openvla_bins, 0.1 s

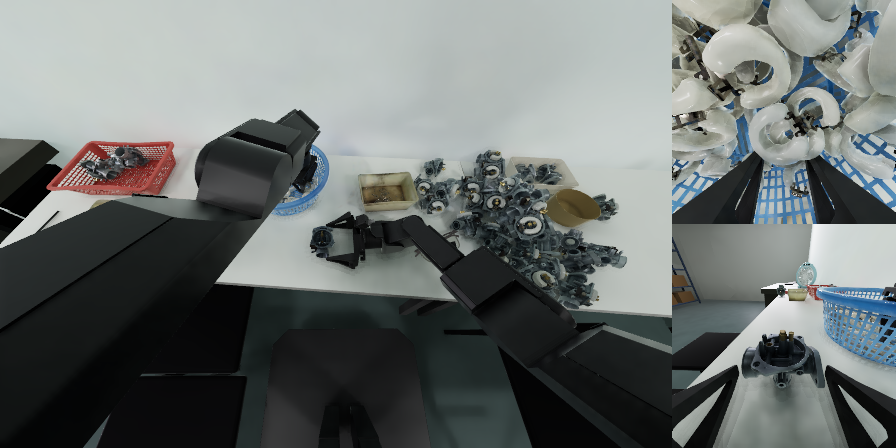R -15 48 580, -99 9 9, -3 -86 51, 97. L -104 -128 703, 2 52 86, 40 -79 47, 45. Base. Camera 557, 0 -51 -86

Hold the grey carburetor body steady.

128 128 128 128 127 128 217 128 128 128 128 128 128 85 128 128 128
